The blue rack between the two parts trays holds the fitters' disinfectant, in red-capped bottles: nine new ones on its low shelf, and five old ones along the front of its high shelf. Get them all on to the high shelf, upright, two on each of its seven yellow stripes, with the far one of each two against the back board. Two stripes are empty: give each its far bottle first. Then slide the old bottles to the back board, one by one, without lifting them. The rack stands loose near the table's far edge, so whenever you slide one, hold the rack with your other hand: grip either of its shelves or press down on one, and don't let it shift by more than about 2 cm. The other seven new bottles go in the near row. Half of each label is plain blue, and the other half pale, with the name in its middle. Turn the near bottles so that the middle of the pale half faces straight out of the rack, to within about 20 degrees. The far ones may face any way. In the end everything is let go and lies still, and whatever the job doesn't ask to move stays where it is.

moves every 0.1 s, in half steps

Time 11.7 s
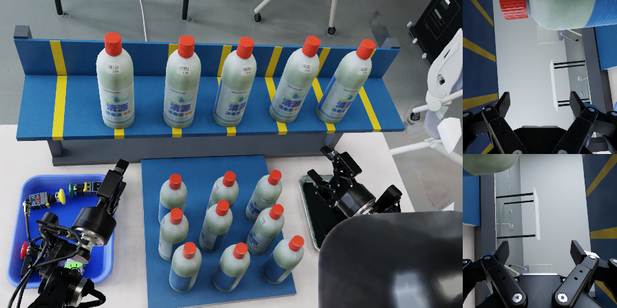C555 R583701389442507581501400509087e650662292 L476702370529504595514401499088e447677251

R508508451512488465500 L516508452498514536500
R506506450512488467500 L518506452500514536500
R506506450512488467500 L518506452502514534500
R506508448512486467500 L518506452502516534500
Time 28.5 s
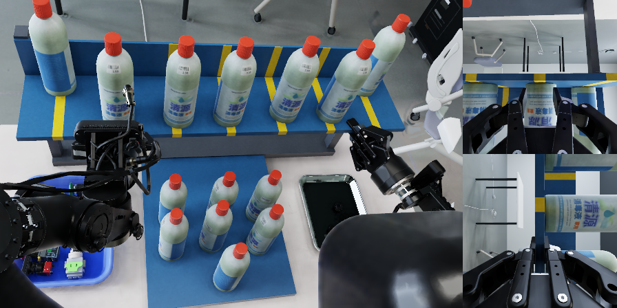C555 R594670394451499587500400499013e658644290 L474662368490551586599500512042e459583279

R500498500500500500488
R500500500500500500488
hold
hold
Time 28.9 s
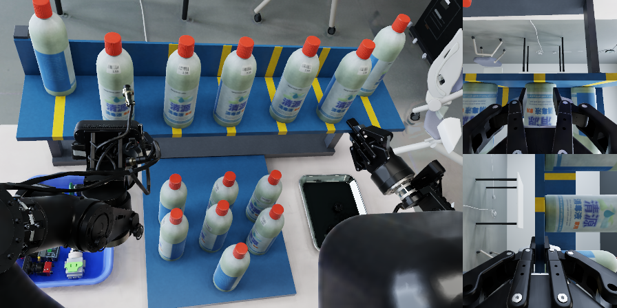C555 R593670394451499587500400499013e658644290 L474662368489551586599500512042e459583279

hold
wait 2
L498500516
L496500532
L493500543
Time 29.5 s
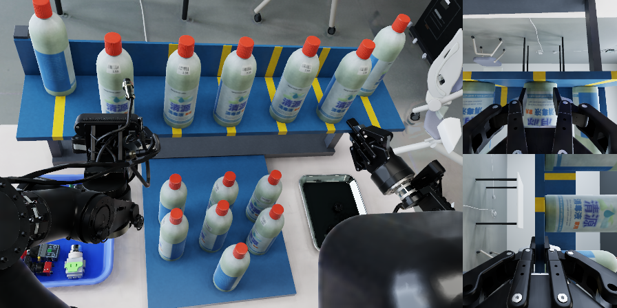C555 R593670394451499587500400499013e658644290 L474662372490551586599500512042e460584281

L492500545
L491500555
L490500563
L490500563
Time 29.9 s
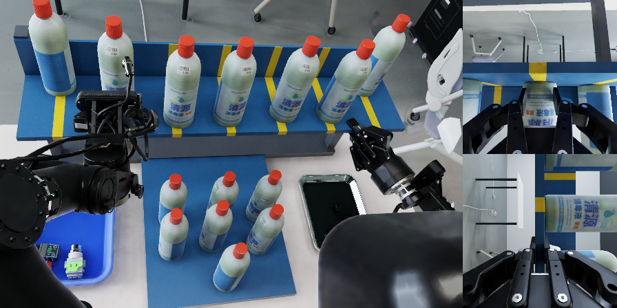C555 R593670394451499587500400499013e658644290 L472662383490551586599500512042e461586286

L491500559
L493500543
L494500530
L498502518
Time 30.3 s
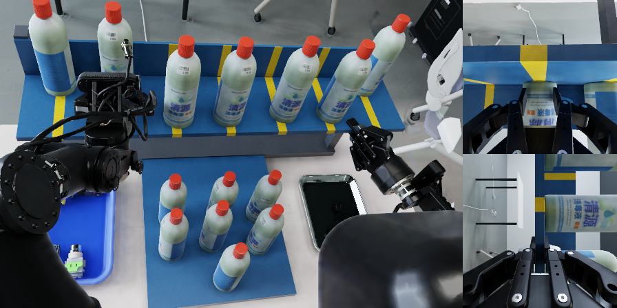C555 R593670394451499587500400499013e658644290 L471662391489550586599500512042e463589290

L498500514
L499500508
hold
L507496473
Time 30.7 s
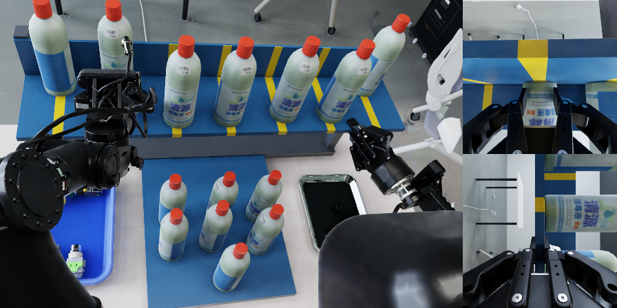C555 R593670394451499587500400499013e658644290 L471662391489550586599500512042e463589290

L517490446
L530484437498504500500
L539482442500506500500
L543480445500508500500
